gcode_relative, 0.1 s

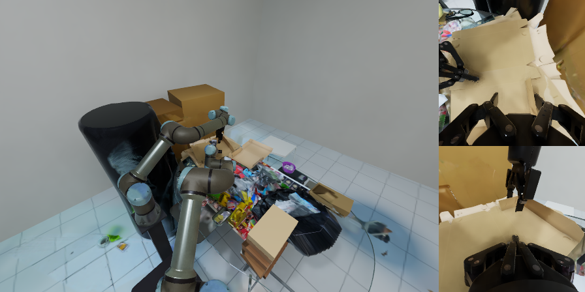R 676 415 84, 62 47 -62, 60 -80 0, 0. L 781 499 107, -21 6 -98, 51 86 -6, 85. Camera -87 -413 933, 57 59 -57, 72 -70 0

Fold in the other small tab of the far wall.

T1 G91 G1 X0.0 Y0.0 Z0.0 A0.0 B0.0 C0.0 S0.0
T2 G91 G1 X0.5 Y-0.2 Z4.8 A0.0 B0.0 C0.3 S84.3
